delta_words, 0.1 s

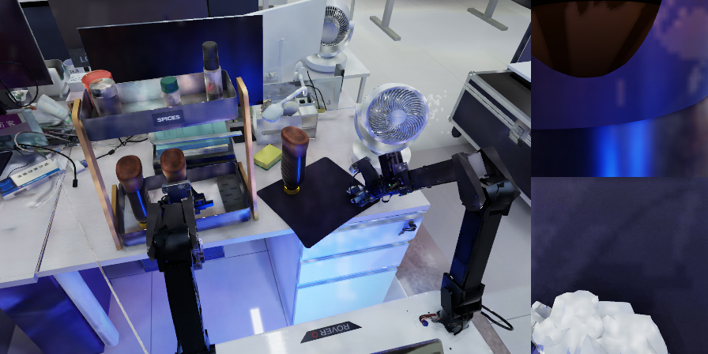R 296 844 816, -39 75 54, 81 0 59, 44. L -244 753 735, -25 0 97, 97 -1 25, 56. Camera 867, 0 69 73, 100 0 0

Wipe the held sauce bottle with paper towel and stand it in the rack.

R right 0 open 38 L left 5 down 20 near 5 tipnear 4 ccw 2 tipright 1 open 31
